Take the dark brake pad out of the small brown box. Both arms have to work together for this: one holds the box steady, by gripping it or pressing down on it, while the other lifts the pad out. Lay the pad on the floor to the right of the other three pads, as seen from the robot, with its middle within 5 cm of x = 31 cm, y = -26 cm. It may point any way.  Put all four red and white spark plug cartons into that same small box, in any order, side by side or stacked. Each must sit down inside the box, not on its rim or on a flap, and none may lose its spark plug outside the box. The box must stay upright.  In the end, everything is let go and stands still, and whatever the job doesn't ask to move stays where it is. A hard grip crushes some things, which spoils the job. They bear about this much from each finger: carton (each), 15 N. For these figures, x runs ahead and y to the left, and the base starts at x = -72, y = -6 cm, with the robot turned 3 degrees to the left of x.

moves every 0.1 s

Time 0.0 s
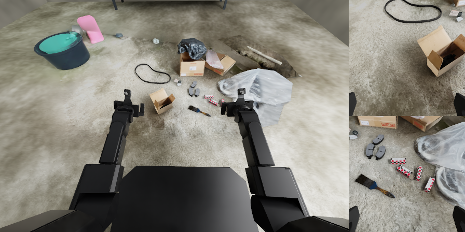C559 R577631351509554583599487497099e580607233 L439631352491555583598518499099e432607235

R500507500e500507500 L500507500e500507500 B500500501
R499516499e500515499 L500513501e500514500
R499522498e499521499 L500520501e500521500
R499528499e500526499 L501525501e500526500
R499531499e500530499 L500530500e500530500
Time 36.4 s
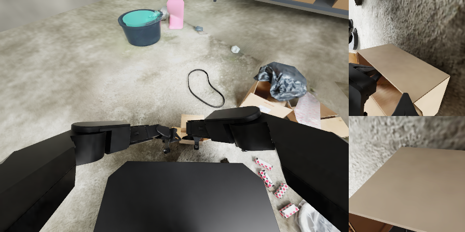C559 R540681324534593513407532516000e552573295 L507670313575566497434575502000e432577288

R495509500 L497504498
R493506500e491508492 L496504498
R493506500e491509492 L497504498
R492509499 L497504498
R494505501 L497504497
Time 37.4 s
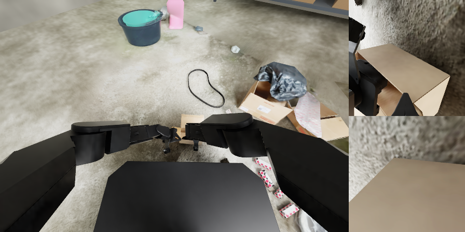C559 R540685323535593511407533516000e548576292 L507670313575566497434575502000e432577288

R495501500 L497504497
R495501500 L497504498
R495501500 L497504497
R495500500 L497504497
R496500500 L497504497
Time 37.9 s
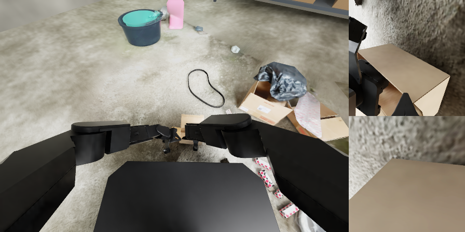C559 R539686323535593511407533516000e547576292 L507670313575566497434575502000e432577288

R496500500 L497504497
R498500500 L497504497
R498500500 L497504497
R498500500 L496504497
R498500500 L497504497
R498500500 L496504498
R498500500 L497504498
L497504498
L497504497
L496504497
L496504498
R495499500 L497504497
R491499500 L497504498
R488498500 L497504498
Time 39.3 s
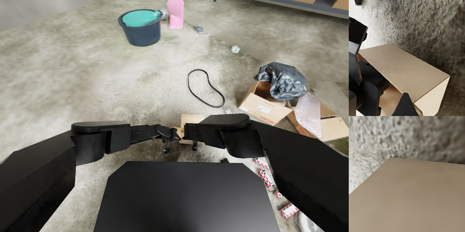C559 R539685323536593511408534517000e546576291 L507670313575566497434575502000e432577288

R486498501 L497504497
R483498501 L496504497
R480498501 L497504497
R478498500500498503500 L497504497
R477498500500497503500 L497504497
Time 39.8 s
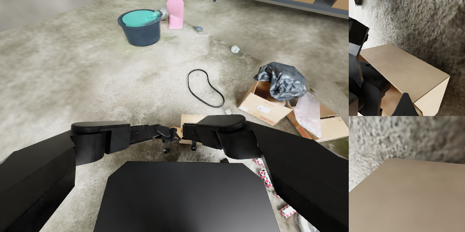C559 R538685323538592510409536519000e543576291 L507670313575566497434575502000e432577288

R477498499500497504500 L497504497
R476498499500497504500 L497504497
R482495499499497504500 L497504497
R486491499499497504500 L497504497
R487480497499499505500e532492514 L497504497
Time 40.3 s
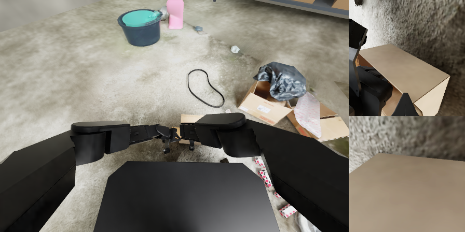C559 R532682323536593512407534516000e545575292 L507670313575566497434575502000e432577288

R498473495499503505500e545490516 L498504497
R510478496498510509500 L497504497
R513481500497514511500 L496504497
R511483499497517512500 L497504498
R509484500498516513500 L496504497
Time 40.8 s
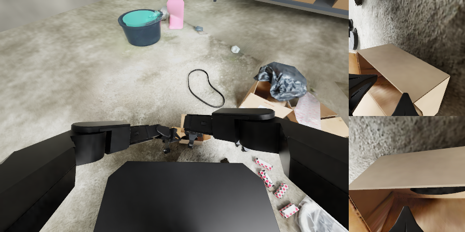C559 R532673321522598504407519532000e563573295 L508670313575566497434575502000e432577288

R509486499498517512500 L496504498
R512488499498518510500 L496504497
R509493496499519507500 L497504497
R509498494499520504500 L496504498
R507500493499520503500 L496504497
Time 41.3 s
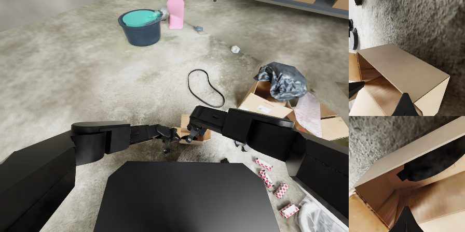C559 R533668322510599501420508559000e574576290 L508670313575566497434575502000e432577288

R509499496500521502500 L496504497
R507499497500521502500 L496504498
R506500497499521502500 L496504497
R503500497499521502500 L496504497
R500501497500521502500 L496504498
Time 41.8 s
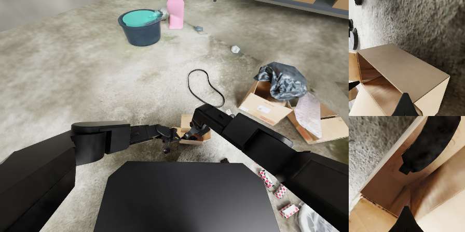C559 R535666323510599501445505583000e576585280 L508670313575566497434575502000e432577288

R501502495499521502500e498516479 L496504498
R504503493499521502500e498515480 L496504498
R508503498500521499500 L496504498
R504503496499521500500 L496504497
R497505494499520500500 L496504497
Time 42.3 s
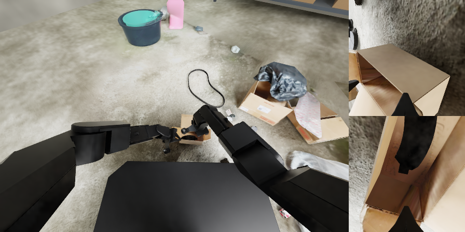C559 R535666322512599499476504597000e570593270 L508670313575566497434575502000e432577288

R498506495499520498500 L496504498
R500508494497518495500e485506492 L496504497
R499510494497515494500e486502499 L496504498
R504509496497509493500 L496504498
R502506497497509494500 L496504498
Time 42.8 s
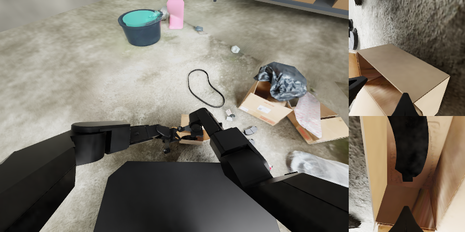C559 R533669320521597493502506600000e561596266 L508670313575566497434575502000e432577288

R503506498498511493500 L496504497
R500504499498506497500 L496504497
Re503498505 L496504498
R500499502 L497504497
R502499503 L497504498
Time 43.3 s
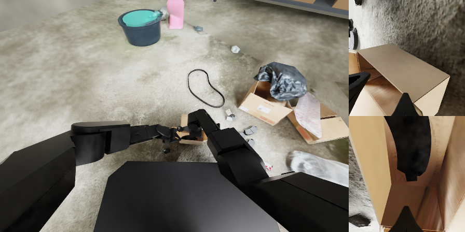C559 R534671319525596489510508599000e559596267 L507670313575566497434575502000e432577288

R502499504 L497504497
R502499503 L497504497
R502499503 L497504497
R502499503 L497504497
R502499502 L497504498
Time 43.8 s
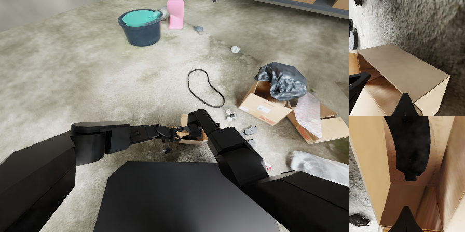C559 R534671319526596490509508599000e559596267 L507670313575566497434575502000e432577288

R502499502 L497504498
R502499503 L497504497
R502500502 L496504498
R502499502 L497504497
L497504497
L497504497
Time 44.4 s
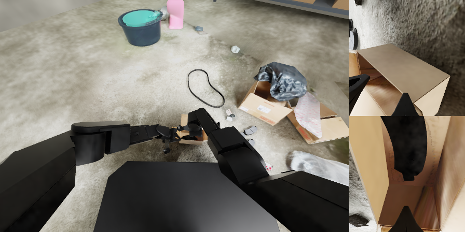C559 R534670320525596490510508599000e559596268 L507670313575566497434575502000e432577288

R501501499 L497504497
R501502498 L497504497
R502510499503500501500 L497504497
R503517500506499501500 L497504497
R508519496503498498500 L497504497
R513520492 L497504497
R515519490497500497500 L497504497
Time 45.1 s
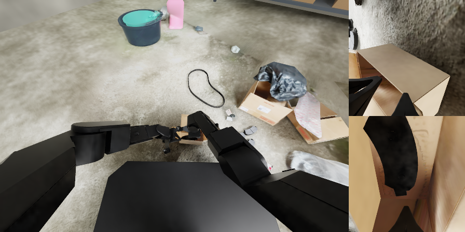C559 R532676321521598497509502600000e560595268 L507670313575566497434575502000e432577288

R513516492498500497526 L497504497
R512511498499500497526 L497504497
R512510498499499498519 L496504497
R512510498 L496504497
R513511496499500497500 L497504497
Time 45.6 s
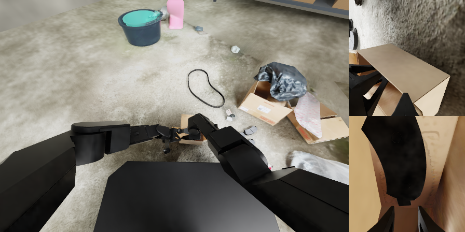C559 R532680320521598496508502600025e560594270 L507670313575566497434575502000e432577288

R513511496499500497500e506495509 L497504497
R511508498499500497500e506495508 L497504497
R514504499499499496500 L497504497
R510503498 L497504497
R507503497 L497504498
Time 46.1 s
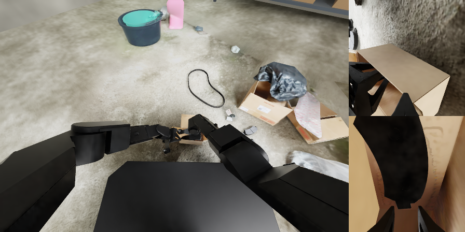C559 R534682320522598496508502600025e561593272 L507670313575566497434575502000e432577288

R507503497 L497504497
R507503497 L497504497
R507503497 L497504497
R506503498 L497504497
R503502498 L497504498
L497504497
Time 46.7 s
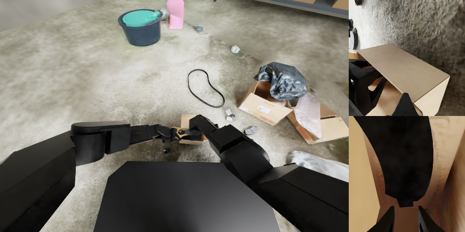C559 R535682320523597495509503600025e562593272 L507670313575566497434575502000e432577288

L497504497
L496504497
L497504497
L497504497
R502502500 L497504497
R504504499 L497504497
R506506498 L497504497
R507507497 L497504497
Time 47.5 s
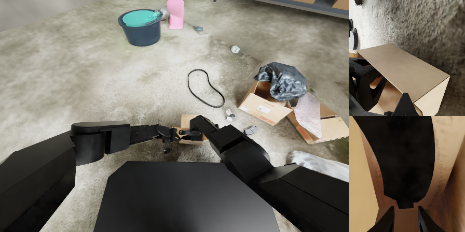C559 R536684319523597496509502600025e562592273 L507670313575566497434575502000e432577288

R505508498 L497504497
R504507500 L497504498
R502504498498500500493 L497504497
R499502498498500500493 L497504498
R499501499499500500495 L497504498
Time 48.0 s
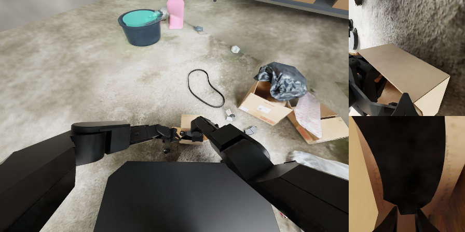C559 R538686319522597495509503600018e562592274 L508670313575566497434575502000e432577288

L496504497
L496504497
L496504497
R499501500 L496504497
R499502500 L496504497
R499502500 L496504497
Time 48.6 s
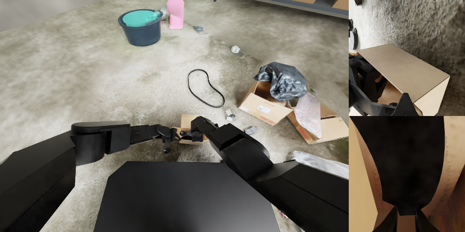C559 R538686319522597495509504600018e562591275 L508670313575566497434575502000e432577288

R499502500 L496504497
R499502499500500499482 L496504497
R499501499500500499482 L496504497
R499501499500500500486 L496504498
R500501499500500500486 L496504498
R499501499500500500486 L496504497
L496504498
L496504497
L496504497
L496504497
L496504497
L496504497
L496504498
L496504497
L496504498
L496504497
L496504498
L496504497
L496504498
R500497500501501500490 L496504497
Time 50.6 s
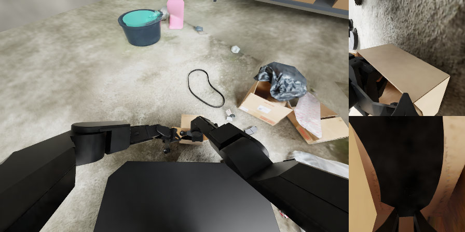C559 R538686319523597495509503600015e562591275 L508670313575566497434575502000e432577288

R501493501501502500490 L496504497
R500487501501503501490 L496504497
R500482504502503503490 L496504497
R498475509504502504490 L496504498
R498469511504501504490 L496504497
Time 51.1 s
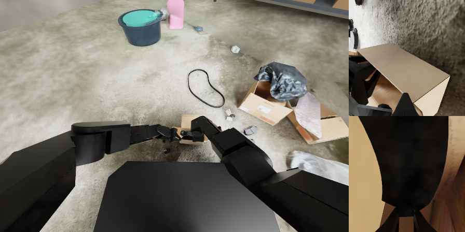C559 R539680317526596493512504599014e564595268 L508670313575566497434575502000e433577288

R497466514505500504490 L495505497
R496465515505500505490 L496504497
R495465513505501505490 L497504497
R496465513505501504490 L497504497
R495476511505500504490e506502495 L497504497
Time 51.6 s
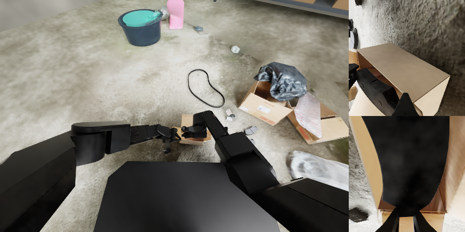C559 R539667318524597494512503599014e566598262 L508670313575566497434575502000e433578288

R494487510504500504490e505500500 L497504497
R499493507503499502490 L496504497
R500494506 L496504497
R500494505 L497504497
R499494506 L497504497
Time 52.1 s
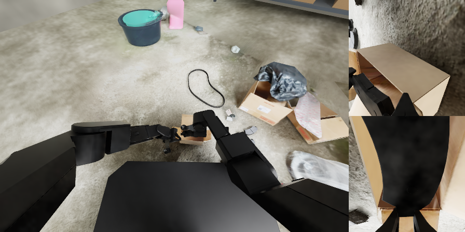C559 R539666319523597496512502599014e567598262 L508670313575566497434575502000e433578288

R500495505 L497504497
R499497503 L497504497
L496504497
L496504497
L497504497
L497504497
L497504497
R506492501 L498497497
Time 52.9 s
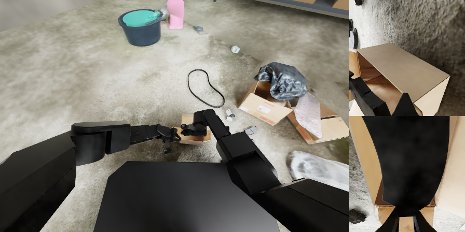C559 R539665320522597497511501599014e568598261 L508670313575566497434575502000e432577288

R512483503 L501491497
R526476509 L498480498
R537475509 L495470501
R542481507502501499490 L483466508502501500500
R541488504 L478464514503502502500
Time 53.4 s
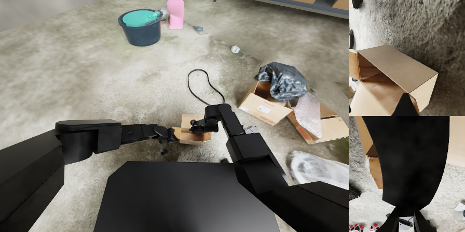C559 R553655322522598498510500599014e574598259 L501665311570571497429570499000e423573288

R537492500500500500490 L474467512503502503500
R523496499 L488474508
R523498497500499500490 L486478506502502501500
R526499494500497501490e530493495 L480479506501502504500
R537499492501498499490e541489494 L471474510502502505500
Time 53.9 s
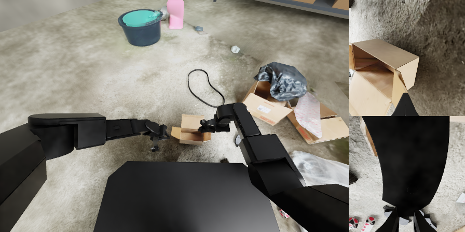C559 R566653320519598498507500600014e585596256 L489659313563577496423563500000e413565289

R536500494500498496490 L476477512503501503500
R528501493500497499490 L484480508503501502500
R524502493500496501490 L488481505502502502500
R534500491500495498490e540480498 L486478507502503502500
R533500494500498496490e536480501 L487482510502502501500
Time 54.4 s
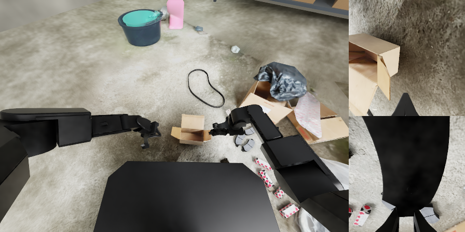C559 R581653316519598499503500600014e601589254 L477655315556583497417556501000e406558288

R534501493499497496490 L497486508
R528503494500497500490 L506489504
R533503493500496499490 L507489504
R531500496500498496490e527477504 L507489504
R532501495500498496490e526475505 L505491504
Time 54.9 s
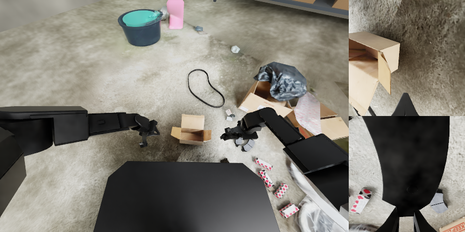C559 R594655311519598499499501600014e615580252 L477653316557582497418557502000e405556288

R530503496500495499490 L503495503
R541502496500496497490 L501498501
R531499499500498497490
R530499500500499497490
R531503499501498499490
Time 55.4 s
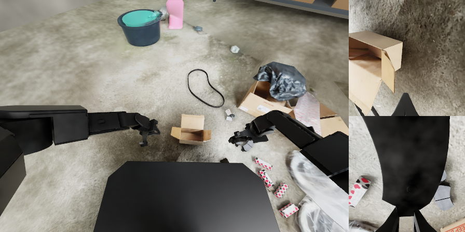C559 R605657309517599501492501600014e624571253 L477652316557582497418557503000e405556289

R541503494500498497490
R549502492499498496490
R546504494499498497490
R537503496499499497490
R538504495499499497490
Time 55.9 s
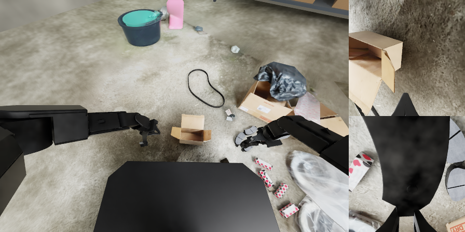C559 R620659305516599501486501599014e630563252 L477652316557582497418557503000e405556289

R540504496500499498490
R536502496500500496490
R536501495500501495490
R531502497500500497490
R531502496499499497490
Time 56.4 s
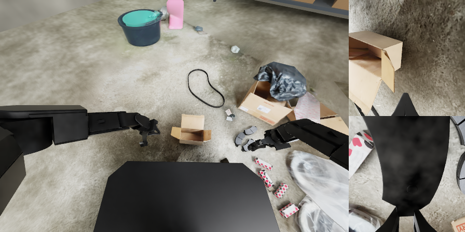C559 R630661302516599502482501598014e632559252 L477652316557582497418557503000e405556289

R528500498499501497490
R527499499500501496490
R523499501501500497490
R523499499
R524498499500501497490
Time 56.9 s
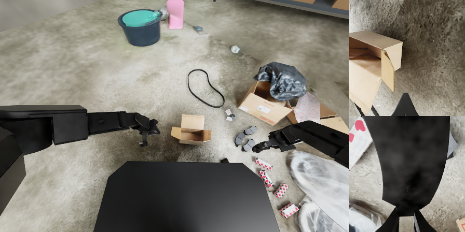C559 R635662301516599502480501598014e633557253 L477652316557582497418557503000e405556289

R523498499500501497490
R522498500500501496490
R521498500500501496490
R519498501500501497490
R517498501500501497490
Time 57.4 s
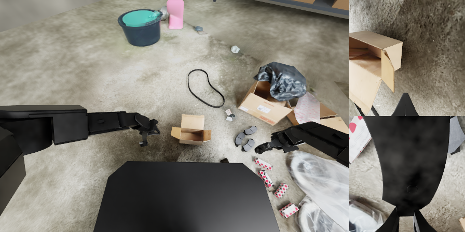C559 R639663300516599502479501598014e633557253 L477652316557582497418557503000e405556289

R516497502500502497490
R514497502501502497490
R514497502501502497490
R513497501
R512497500
